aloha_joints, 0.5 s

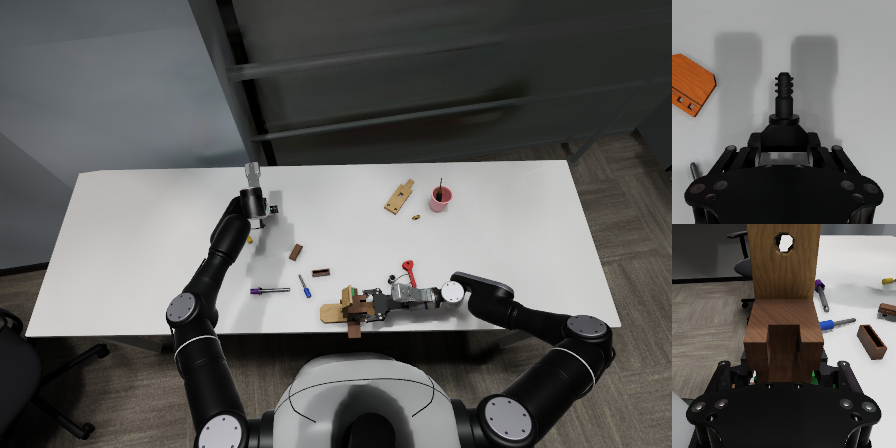R joints 62 57 -107 -97 54 -27 33, 304 -31 86, -1 97 -25, 100 1 0, 48. L joints -71 27 76 -50 -116 48 49, 639 259 50, 38 5 -92, 15 -99 1, 37. Camera 59 29 1159, 43 0 -90, -5 -100 -2
[-1.233, 0.474, 1.325, -0.867, -2.028, 0.844, 0.849, 0.56, 1.081, 0.987, -1.867, -1.689, 0.944, -0.474, 0.578, 0.72]

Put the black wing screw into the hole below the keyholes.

[-1.258, 0.628, 1.376, -1.094, -1.920, 1.113, 0.565, 0.00, 1.081, 0.987, -1.867, -1.689, 0.944, -0.474, 0.578, 0.07]
